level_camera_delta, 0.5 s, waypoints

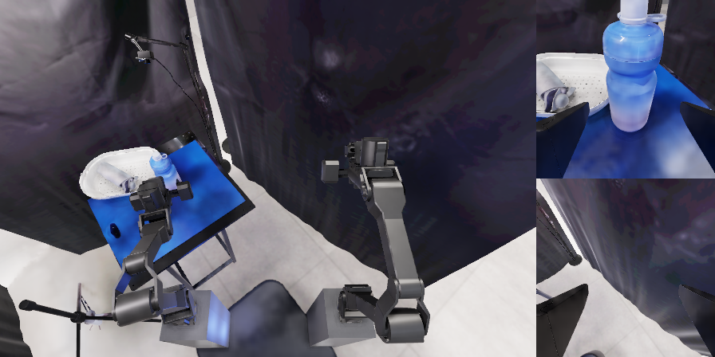R 228 663 479, -2 64 76, 100 2 2, 85. L -364 811 508, -24 40 88, 97 0 26, 85. Camera 951, -1 84 55, 100 1 0

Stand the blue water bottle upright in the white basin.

R500500500 L483523565500501500501
